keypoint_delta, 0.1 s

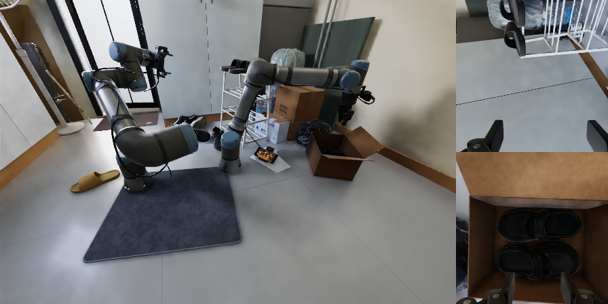R 677 391 932, 11 99 2, -17 3 -99, 52. L -325 101 1072, 44 25 86, -23 96 -16, 88. Camera 700, 0 54 84, 100 0 0

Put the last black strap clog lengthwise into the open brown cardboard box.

R480469505499499496501499505 L500500500501496501499505499
